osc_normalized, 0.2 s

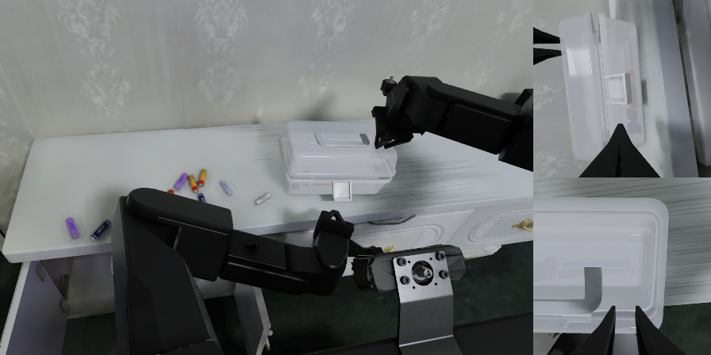R 631 -261 477, 21 -2 -98, -10 -100 0, 19. L 507 -124 396, 86 -46 -22, -19 11 -98, 0. Base. Camera 81 193 1022, 64 -23 -73, -21 -97 12

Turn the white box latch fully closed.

[-0.026, 0.001, -0.040, -0.018, -0.006, 0.009, 0.61, -0.023, -0.048, -0.196, 0.016, 0.011, 0.004, 1.00, 0.000, 0.000, -0.001]
